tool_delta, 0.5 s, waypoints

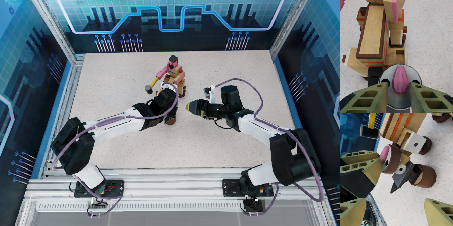R 77 786 465, -86 40 32, 49 83 27, 64. L -11 783 501, 26 64 72, 94 -1 -33, 23. Camera 933, -2 87 49, 100 2 0

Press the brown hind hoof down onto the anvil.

R500500500 L497501513499495500499
